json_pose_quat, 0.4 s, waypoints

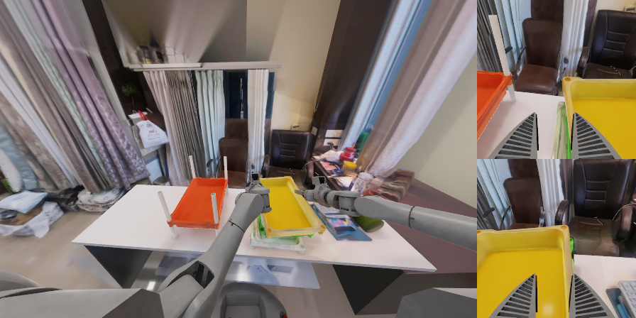R 532 -361 258, 82 9 -56, 6 -100 -6, 50. L 534 -61 281, 84 -1 -55, 3 -100 6, 51. Base. Camera -117 25 822, 89 0 -46, 0 -100 0
{"right": {"position": [0.532, -0.361, 0.258], "rotation": [0.042, -0.884, -0.015, -0.466], "gripper": 0.050}, "left": {"position": [0.534, -0.061, 0.281], "rotation": [0.021, 0.879, 0.028, 0.475], "gripper": 0.051}, "base": [0.000, 0.000, 0.000]}

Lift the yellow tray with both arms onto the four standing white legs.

{"right": {"position": [0.557, -0.389, 0.240], "rotation": [0.051, -0.885, -0.009, -0.462], "gripper": 0.052}, "left": {"position": [0.540, -0.109, 0.243], "rotation": [0.028, 0.880, 0.049, 0.472], "gripper": 0.052}}
